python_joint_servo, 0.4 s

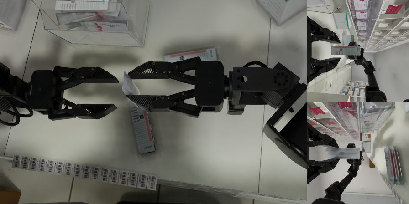R joints 91 -104 -68 -121 108 23 -40, 346 -46 217, 0 100 0, -100 0 0, 36. L joints -38 66 -61 -118 60 -12 -41, 346 9 175, 1 -100 0, -100 -1 0, 49. Camera 155 -198 856, 24 17 -95, 5 -98 -17
right.servo_j([1.591, -1.817, -1.188, -2.113, 1.883, 0.402, -0.695])
right.gripper.move(0.036)
left.servo_j([-0.660, 1.148, -1.060, -2.053, 1.041, -0.207, -0.716])
left.gripper.move(0.049)

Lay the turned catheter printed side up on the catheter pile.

right.gripper.move(0.031)
left.servo_j([-0.677, 1.083, -1.073, -2.061, 1.009, -0.160, -0.662])
left.gripper.move(0.050)
